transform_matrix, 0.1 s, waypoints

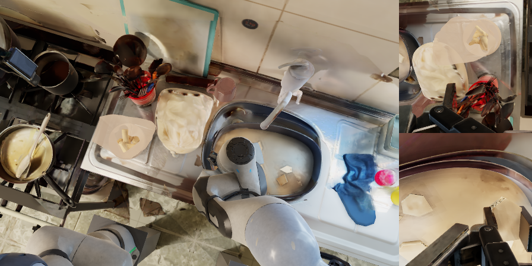R 353 -37 211, -1 4 -100, 22 97 3, 23. L 332 435 694, -10 -24 -97, 0 97 -24, 88. Camera 186 -1 1368, 22 7 -97, 30 -95 0
right matrix: -0.975 0.222 -0.008 0.353 0.221 0.974 0.037 -0.037 0.016 0.034 -0.999 0.211; gripper: 0.023
left matrix: -0.995 0.001 -0.098 0.332 0.024 0.972 -0.235 0.435 0.095 -0.236 -0.967 0.694; gripper: 0.088

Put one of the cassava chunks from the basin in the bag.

right matrix: -0.997 0.083 -0.011 0.350 0.082 0.996 0.044 0.004 0.015 0.043 -0.999 0.281; gripper: 0.000
left matrix: -0.995 0.006 -0.101 0.333 0.029 0.973 -0.231 0.435 0.097 -0.232 -0.968 0.694
